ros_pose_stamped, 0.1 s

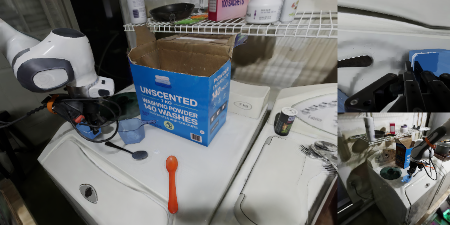R 396 50 35, -2 21 -98, -13 97 21, 3. Camera 194 -504 439, 61 55 -57, 63 -78 -9
pose: {position: {x: 0.3960, y: 0.0503, z: 0.0347}, orientation: {x: 0.063, y: -0.993, z: -0.104, w: 0.002}}
gripper: {position: 0.0026}

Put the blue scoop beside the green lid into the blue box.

pose: {position: {x: 0.3933, y: 0.0495, z: 0.0647}, orientation: {x: 0.064, y: -0.993, z: -0.102, w: 0.010}}
gripper: {position: 0.0000}
